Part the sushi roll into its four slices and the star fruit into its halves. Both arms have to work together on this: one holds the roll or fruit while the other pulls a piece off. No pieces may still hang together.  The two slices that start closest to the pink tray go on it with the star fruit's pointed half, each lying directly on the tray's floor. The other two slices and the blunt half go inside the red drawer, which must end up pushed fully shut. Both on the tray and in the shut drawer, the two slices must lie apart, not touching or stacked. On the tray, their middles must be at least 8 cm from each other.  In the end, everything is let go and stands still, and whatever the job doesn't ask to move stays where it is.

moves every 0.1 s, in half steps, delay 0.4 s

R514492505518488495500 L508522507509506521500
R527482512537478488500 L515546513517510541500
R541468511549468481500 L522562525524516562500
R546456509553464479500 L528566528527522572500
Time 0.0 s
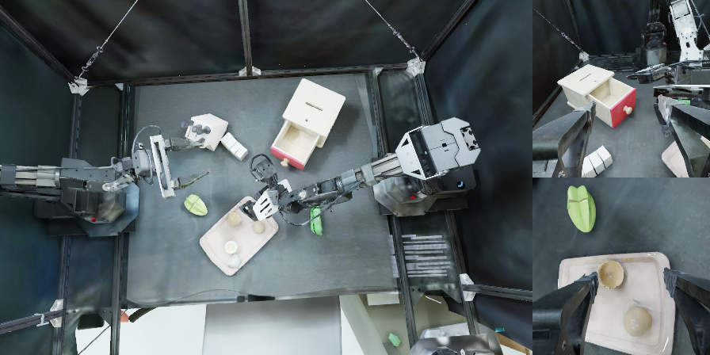C575 R484734295431571511561550561062 L462687315596509525524509403062

R550456509552462473500 L530570536525530580500
R550458509548462471500 L527570542523532584500
R549456511542460467500 L525568546515534583500
R546452509538458464500 L525566552513536581500
R542450509530456464500 L524560560509536577500
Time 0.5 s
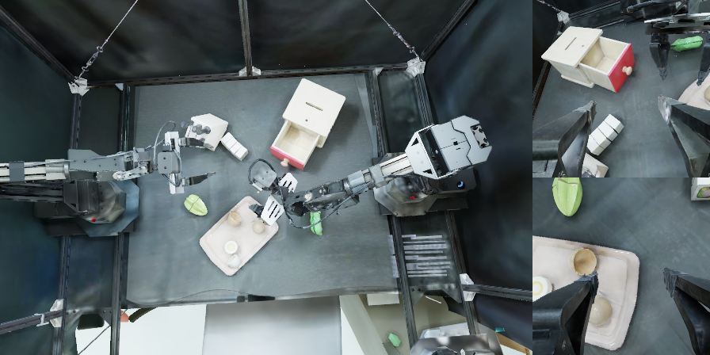C575 R492731298438575521549516586062 L465702318588545517503530405062

R540450507525456461500 L522556562505534570500
R542450507519454461500 L520550563504532566500
R542450509515452459500 L518548563500530564500
R541450511509450458500 L516538557499526554500
R541450513503450460500 L515528551499520544500
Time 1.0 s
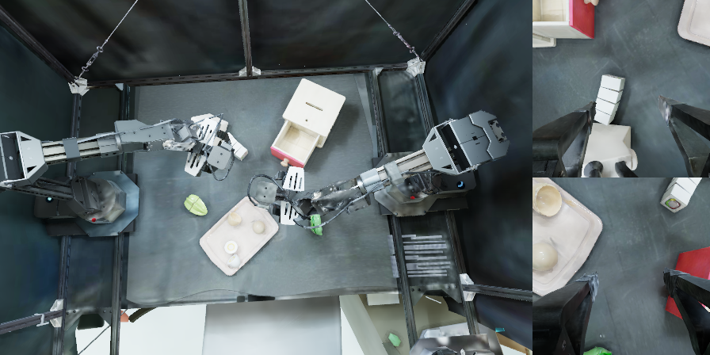C575 R504726302454584530512473595062 L470721328545589505456527414062

R539452513494448462500 L512508531500512524500
R539452513490446461500 L511490515500506506500
R539452513484442465500 L510480507
R542452509478440467500 L510476505
R538456508474446472500 L506478506
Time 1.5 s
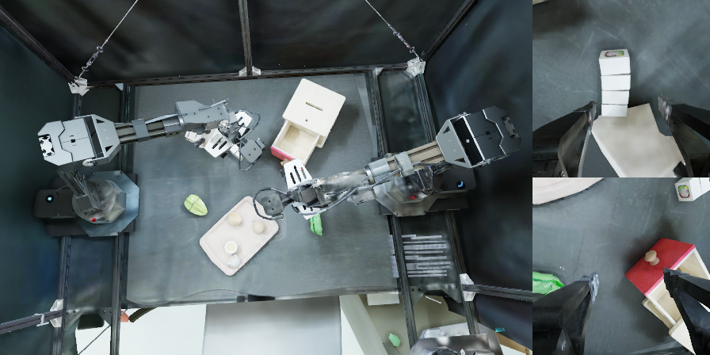C575 R516718304476594525459467585062 L472735340501600500433501426062

R532458506471452478500 L508478505500500494500
R516468501481472491500 L506480502
R502478498488490499500 L504482502
R492484495494498504500 L504484500
R490484495496502506500 L502488500
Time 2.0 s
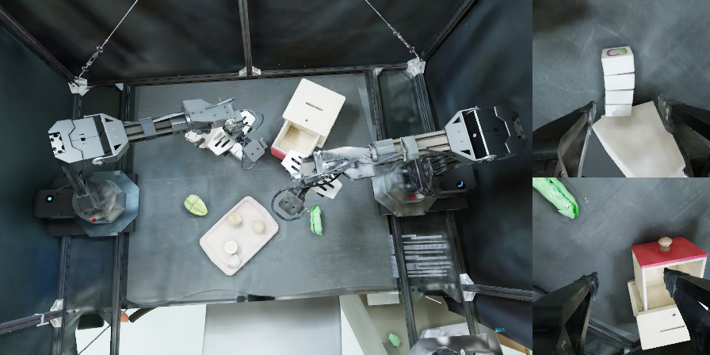C575 R527712308499600508417495556062 L473735341498600500432499427062

R490488497498502506500 L502492500
R490488497498502506500 L502496500
R492488497
R494492500
hold
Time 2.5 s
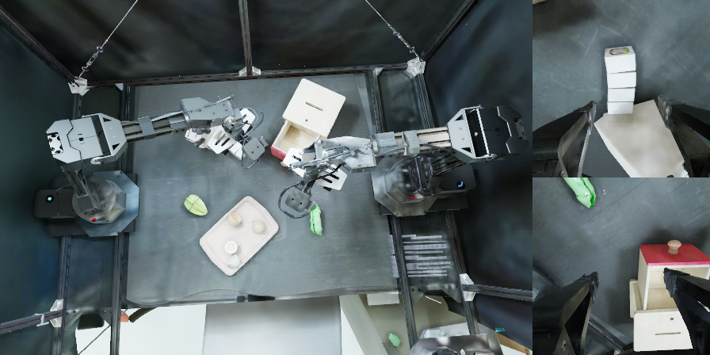C575 R529710308503600502412502548062 L474734341500600500432500427062

hold
hold
hold
L500524500
L502548502
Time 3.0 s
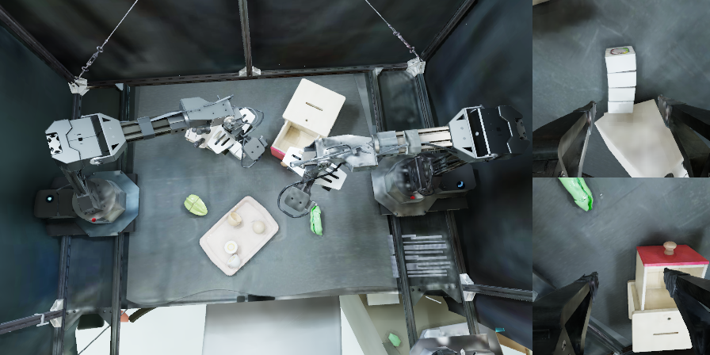C575 R528708308501600501413500549062 L474733341500600500432500427062

L498574500
L492594497500502506500
L490594497497502508500
L488588495498502506500
L486564495498500506500
L486540493498500506500
L486528495497500508500
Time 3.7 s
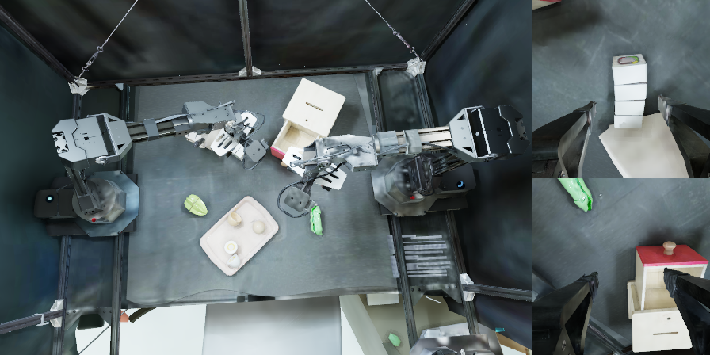C575 R528708308501600501413500549062 L476741342503600501431503427062

L486528495497500508500
L486526495497498508500
L488524495498500506500
L488518495
L492512497
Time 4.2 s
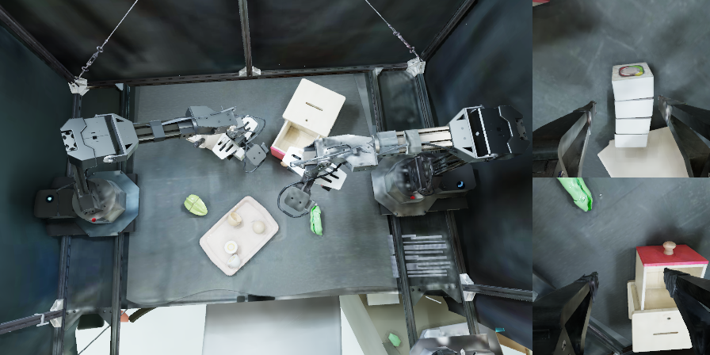C575 R528708308501600501413500549062 L476748342503600501431503428062

L496506498
L498504500
hold
hold
hold
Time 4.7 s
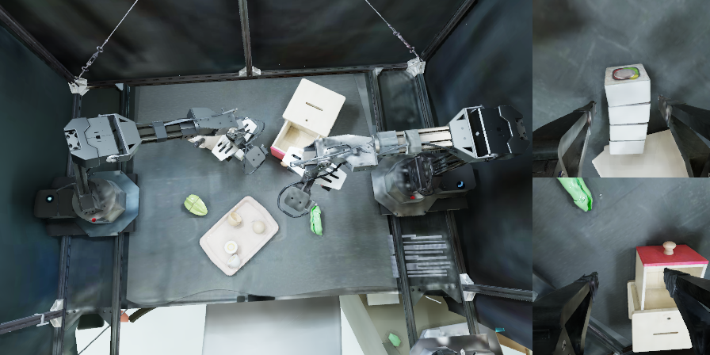C575 R528708308501600501413500549062 L474750342500600500431501428062

hold
L500498500500498500460
L500500498500500500460
L500500498500500500472
L500498500500500500484
L498500500500500500484
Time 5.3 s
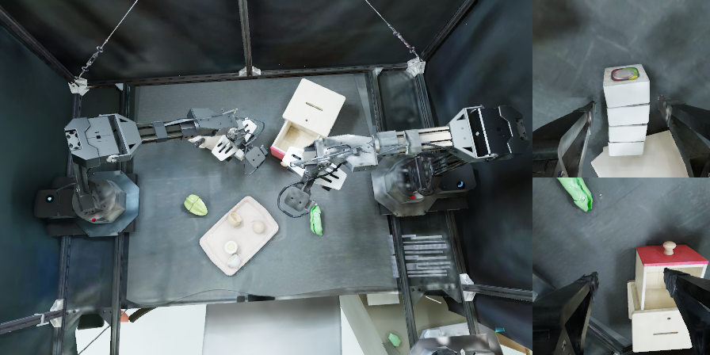C575 R528708308501600501413500549062 L474751342500600500431500428055

L500500500500500500484
L500474500
L500450500
L512418495505496488490
L531390490508492474490
L560380470513486449490
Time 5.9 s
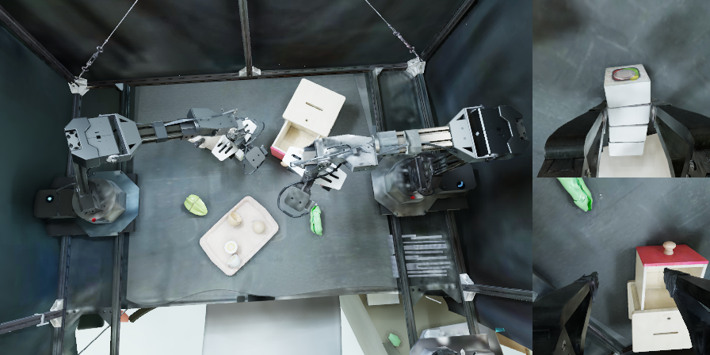C575 R528708308501600501413500549062 L474751342500600500431500428036

L578386447515480427490
L593392428510476412490
L595394422504476408490
L588406440496472410490
L583416455490470411490
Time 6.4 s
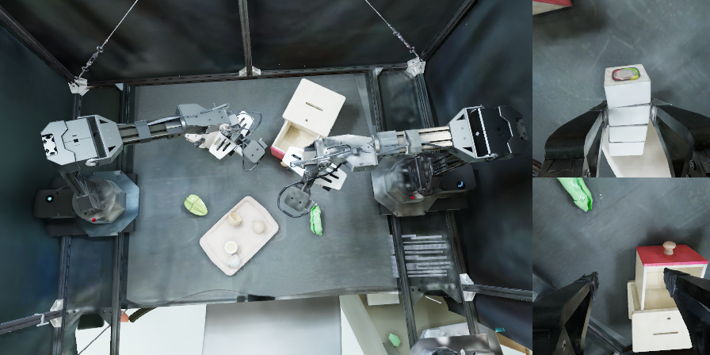C575 R528708308501600501413500549062 L478736339516599505438514422036

R488492525500480498494 L576432479481468417490
R477482549500462498494 L569446494477468420490
R465474580500442498500 L561458512475468424490
R456470595498432498500 L559476522473468428490
R451468603498426498500 L554490532472472430490
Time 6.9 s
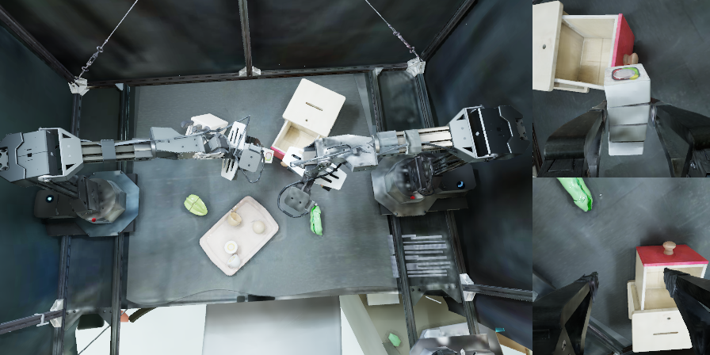C575 R528708308500600501412500547061 L497718327570570515478541411036

R451466603498422500500 L549498541472474430490
R458472586500432500500 L543500545476478434490
R465476574500442500500 L537500546480482439490
R479488541500466500500 L524494534489488459490
R493496518500488498500 L513486515497494478490
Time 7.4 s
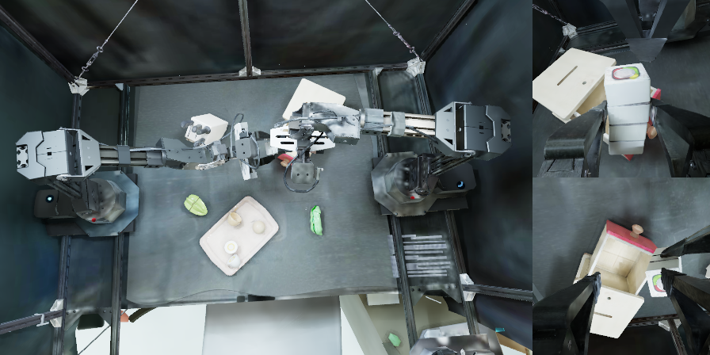C575 R519701326501600501400501497057 L509712332593527525520520404036

R500500504 L508484503501500490490
L508486501
L508488499
L508488501
L506490500
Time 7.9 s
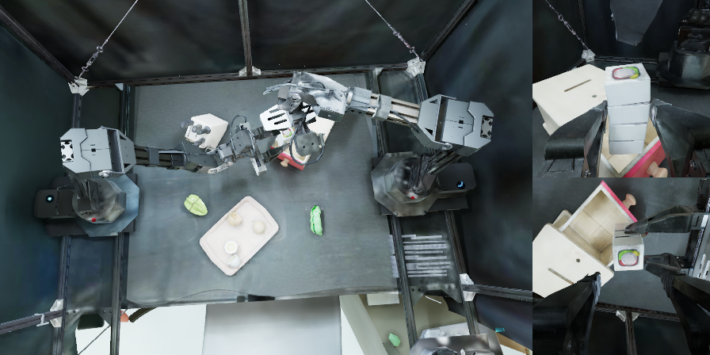C575 R514697338500600501405501467057 L514714338594502534534500406036

L504494500
L502496500
hold
hold
hold
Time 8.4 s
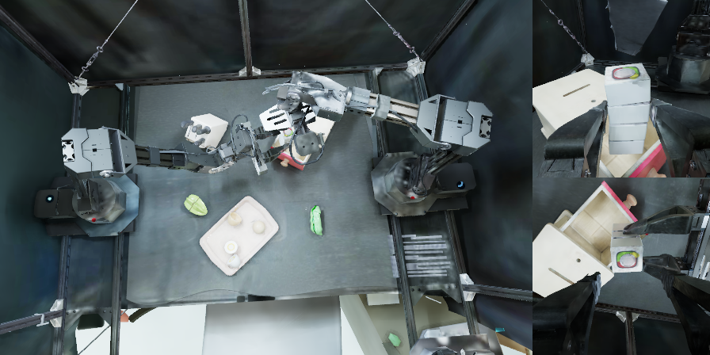C575 R514697338501600501406501467057 L515713338594500533533500406036

R500514498
R500532498
R504546498
R508552497
R508550497
R506546498
R506530498
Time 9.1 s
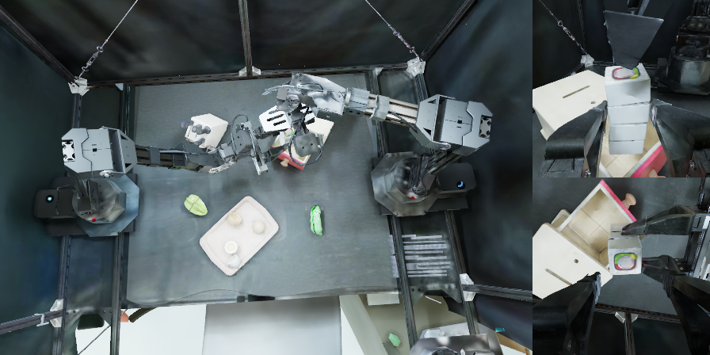C575 R513700338500600501406501467057 L515712338594500533533500406036

R506520498
R508512499
R508512499
R508510499
R508510499
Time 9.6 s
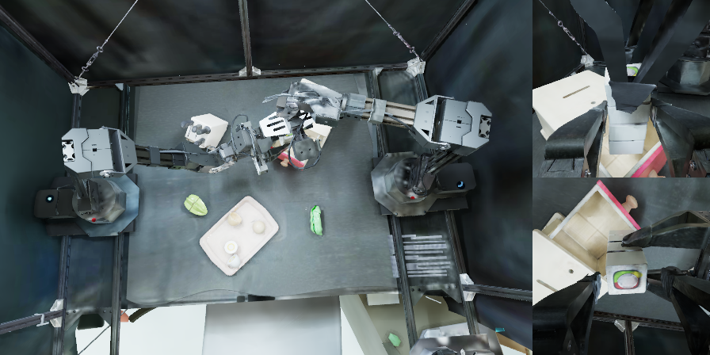C575 R513707338500600501406500467057 L515712338594500533533500406036

R506508498
R502504498
hold
hold
hold
R500500500500500500464
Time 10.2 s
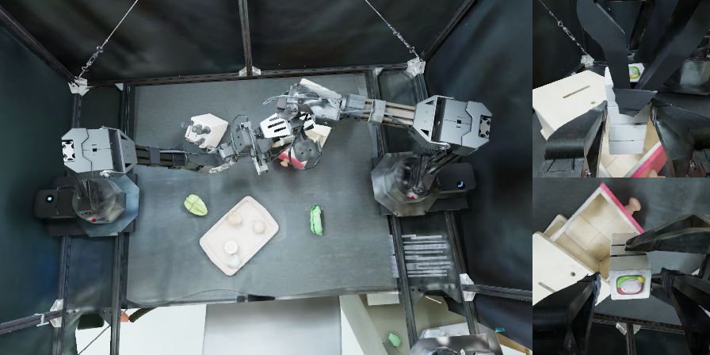C575 R514708338501600501406501466057 L515712338594500533533500406036

R500500500500500500464
R500500500500500500477
R500498498500500502485
R500498498500500502485
R500500498498500502485
R498476498
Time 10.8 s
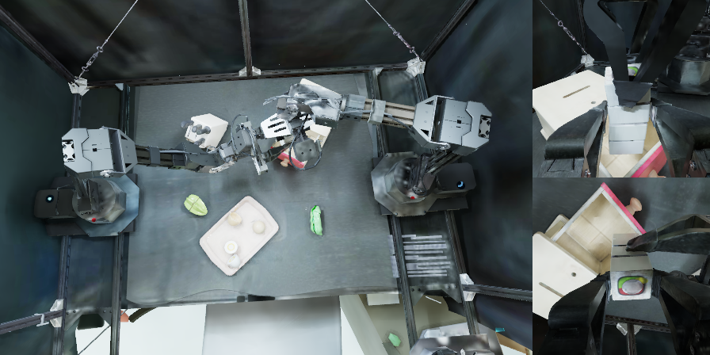C575 R514709338501600501406502466036 L515712338594500533533500406036

R500456500
R504444476
R507444452502502502490
R514460409
R520476379502502502490
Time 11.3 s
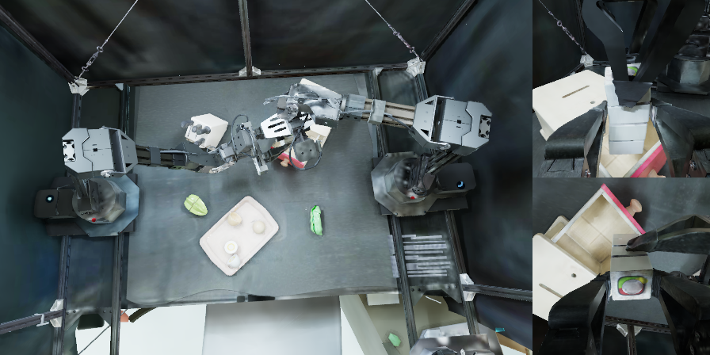C575 R515708338502600500406502466036 L515712338595499533533500405036

R529488366
R533496366
R531500368
R529504368
R491528393502522500490
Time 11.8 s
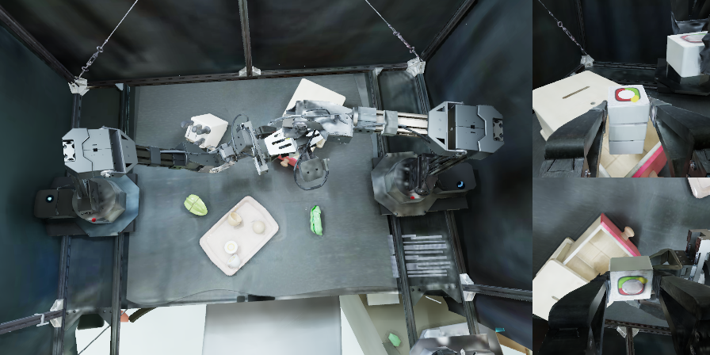C575 R518701321502600500405502468036 L515712338594500533533500406036

R455552419502546496490
R418576459504568494490
R397580481504576498490
R388582493504580502490
R384582495504580504490
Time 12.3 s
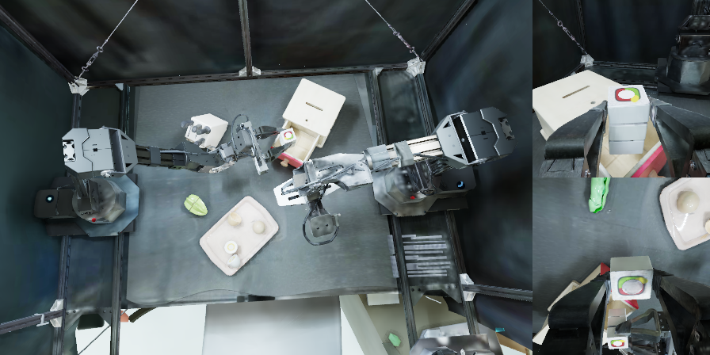C575 R521704293503600501403503477036 L515712338594500533533500406036

R384580501503580508490
R384580501501580510490
R400562502501566512490
R418546503499554510490
R450518503499530508490
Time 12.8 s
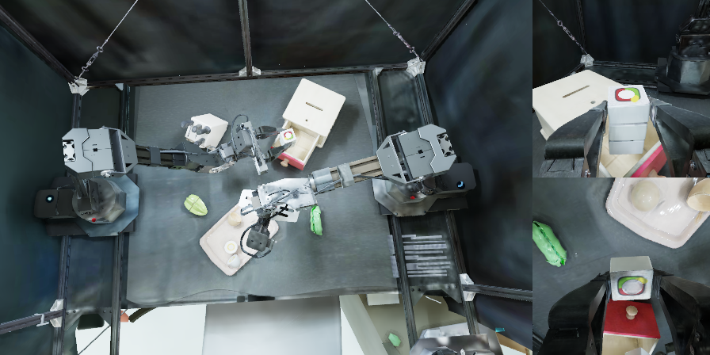C575 R501724288506600502407505537036 L515713338594500533533500406036

R470498504499512508490
R482486503499504508490
R486486505500504506490
R486484503500504506490
R488484503500504506490
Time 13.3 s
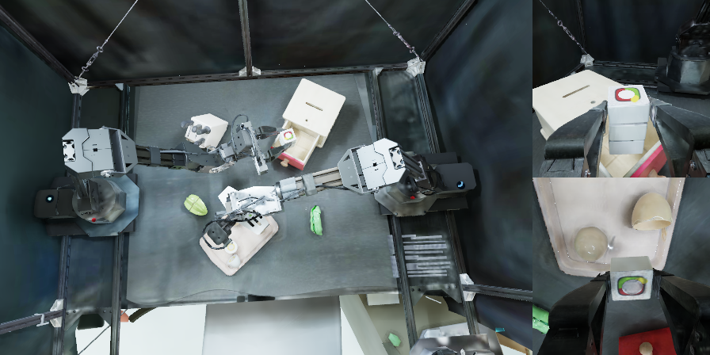C575 R486738287504600501429502570036 L515713338594500533533500406036

R490488505
R492490503
R494492504
R496492500
R500494500
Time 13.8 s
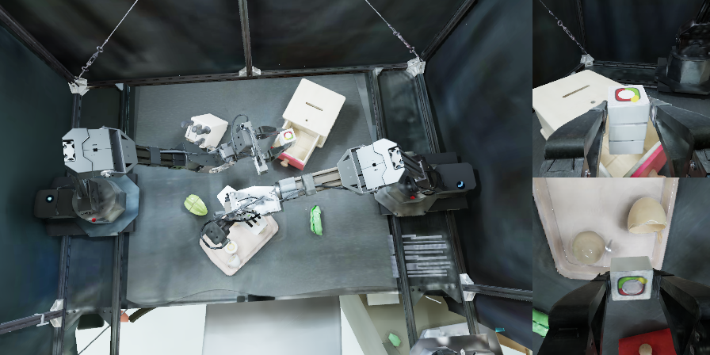C575 R484737287502600501430501571036 L515713338594500533533500406036

R498494500
R500496500
R500494500
R500496500
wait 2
R502520504
R503544508
R505564510
R507576510
R512582505500500494490
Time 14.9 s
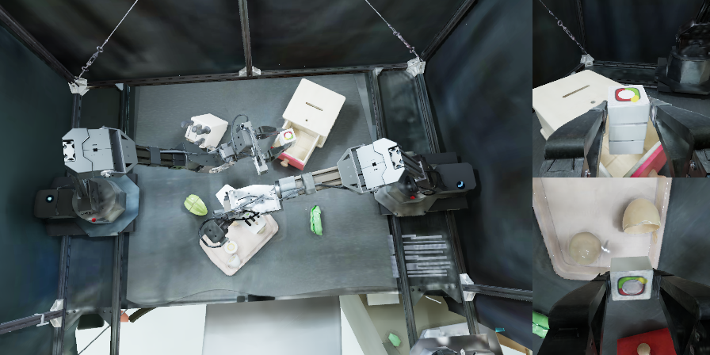C575 R483737287500600501430500572036 L515713338594500533533500406036

R514586503501500492490
R516564501501498492490
R514544503501498492490
R514532503501500492490
R516530503501498492490
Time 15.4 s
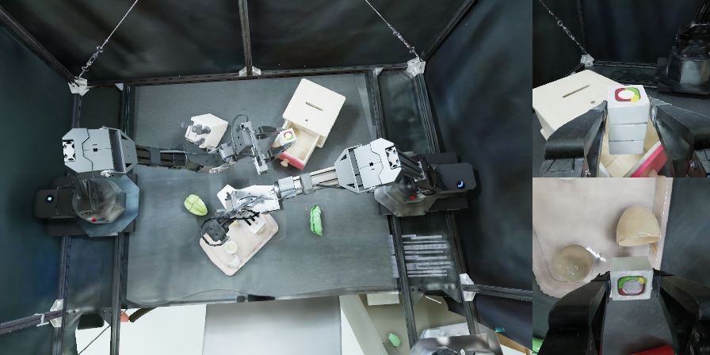C575 R482746288497600500431498572036 L515713338594500533533500406036

R514528505501500492490
R514528503501498492490
R512522501502498494490
R508512501
R506506500
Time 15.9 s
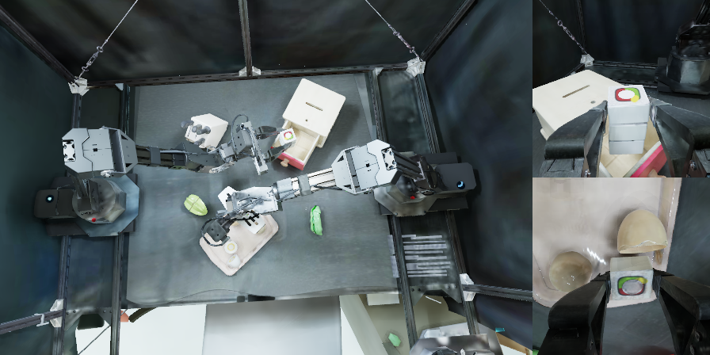C575 R482749289498600500431498572036 L515713338594500533533500406036

R502504498
hold
hold
hold
hold
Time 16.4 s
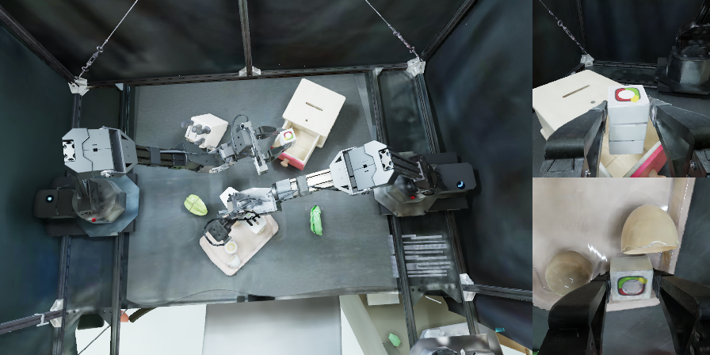C575 R484752289500600501431500572036 L515713338594500533533500406036

R500500500500500500514
R500500500500500500508
hold
hold
hold
hold
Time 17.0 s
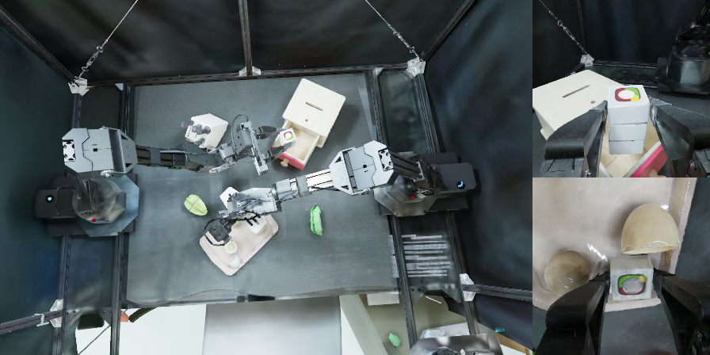C575 R484752289501600501431500572042 L515713338594500533533500406036

R500470498
R500446498
R504400498498494502500
R504360498498488506500
R536358498498462504500
R568372500498438500500
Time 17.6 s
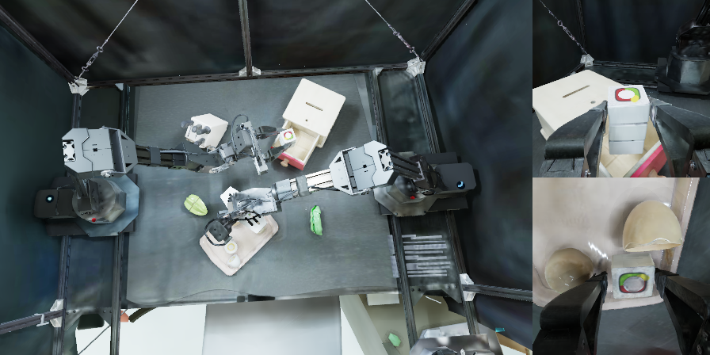C575 R485752290503600502431501572044 L515713338594500533533500406036

R592386500496424500500
R604400501496420498500
R606402501496418500500
R608406501496418502500
R608412509496420504500
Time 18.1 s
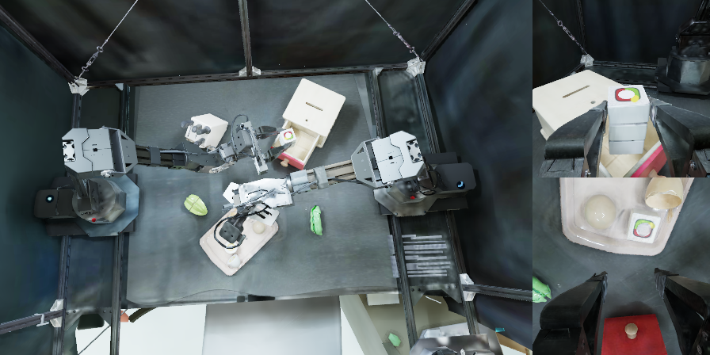C575 R493729291505600502414503550044 L515712338594500533533500406036

R605416517496420506500
R567442556498446504500
R528468594498470502500
R496494628500492498500
R481502637
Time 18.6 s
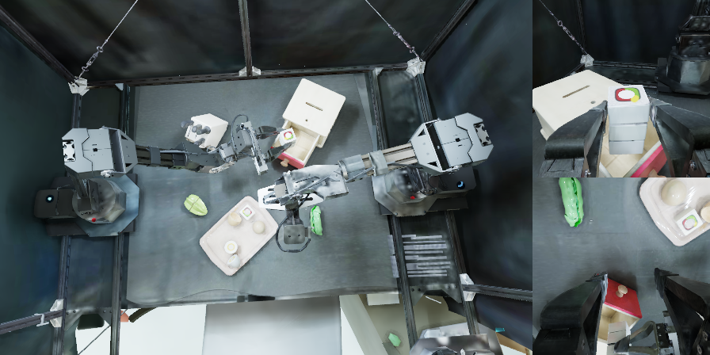C575 R516708293503600502401503487044 L515712338594500533533500406036

R475506635
R469506632
R470512622498500500512
R473516612500500502512
R479534575500500502507
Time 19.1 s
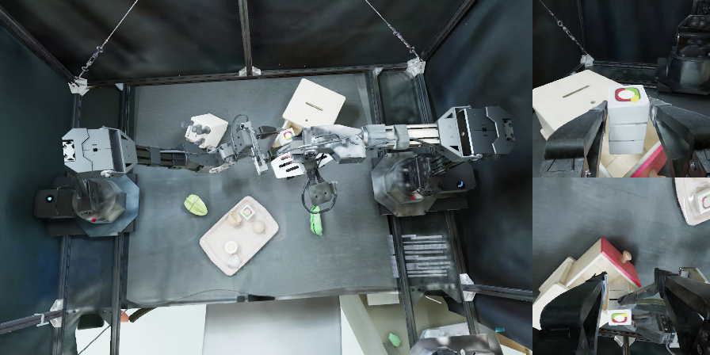C575 R520702314501600501406502467044 L515712338594500533533500406036

R485548539
R491556513
R500560504
R504542502
R502524500
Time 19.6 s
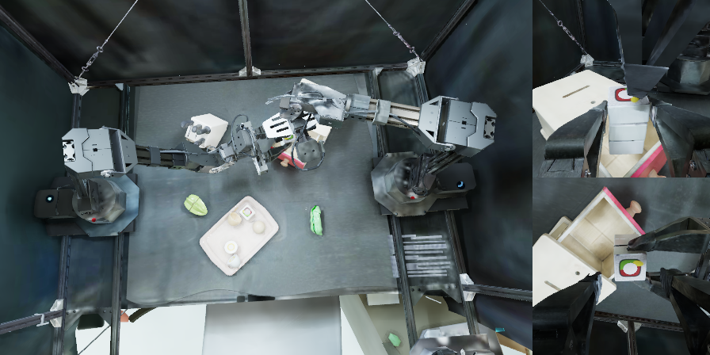C575 R515706337500600501406501467055 L515712338594500533533500406036

R504514502
R504512502
R504512502
R504510502
R502508502
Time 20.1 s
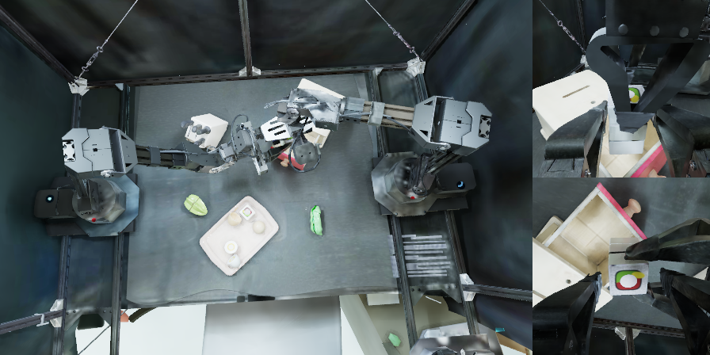C575 R514713338499600501406500466055 L515712338594500533533500406036

R502504504
hold
hold
hold
hold
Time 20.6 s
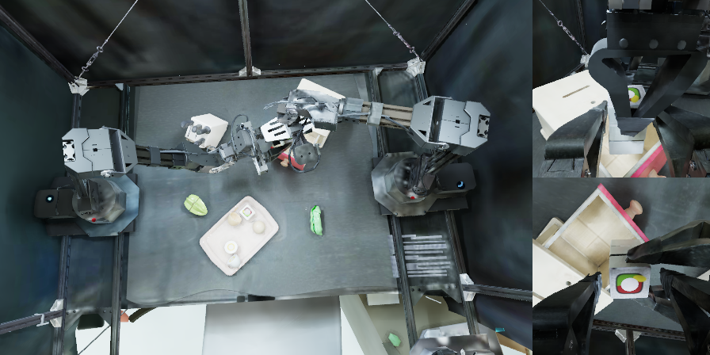C575 R514714338501600501406501466055 L515712338594500533533500406036

R500500500500500500465
R500500500500500500465
R498500498500500500478
R500500500500500500485
R500500500500500500485
R500500500500500500485
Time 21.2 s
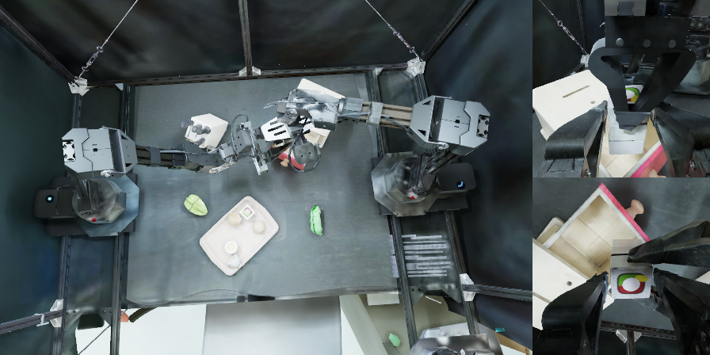C575 R514714338501600501406501466039 L515712338594500533533500406036

L500498500502500500514
L500500500500498500511
L500500500500500500508
hold
hold
hold
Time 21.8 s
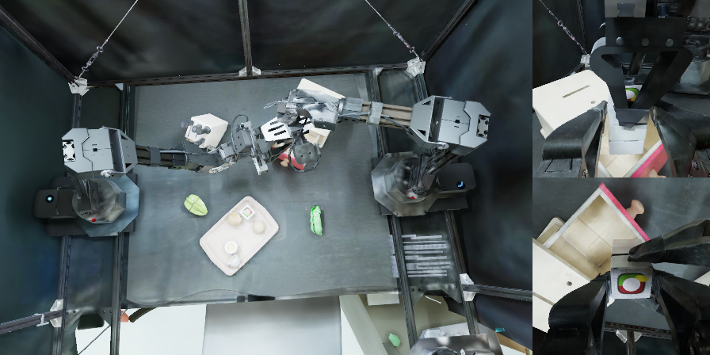C575 R514714338501600501406501466036 L515712338594500533533499406042

R500486500
R500474500
R498466498
R494458500
R494464500
